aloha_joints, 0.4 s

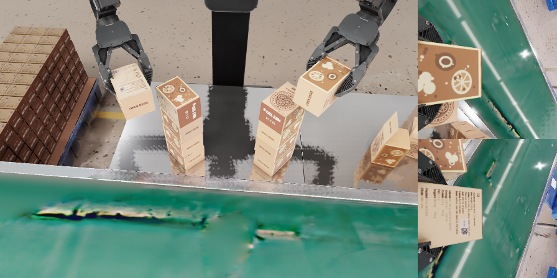R joints -53 -77 36 -126 -110 59 -26, 472 -210 321, 59 37 -72, 54 -84 0, 69. L joints -72 81 -48 -124 104 65 7, 454 230 355, 53 -44 -72, -63 -77 1, 69. Camera 1001 39 859, -60 -7 -80, -10 99 -2
[-1.251, 1.406, -0.837, -2.171, 1.812, 1.132, 0.128, 0.64, -0.930, -1.346, 0.631, -2.204, -1.926, 1.028, -0.452, 0.63]

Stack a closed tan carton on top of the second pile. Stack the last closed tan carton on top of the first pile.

[-1.165, 1.308, -0.761, -2.290, 2.072, 1.096, 0.505, 0.58, -1.042, -1.150, 0.629, -2.265, -2.141, 1.143, -0.681, 0.56]
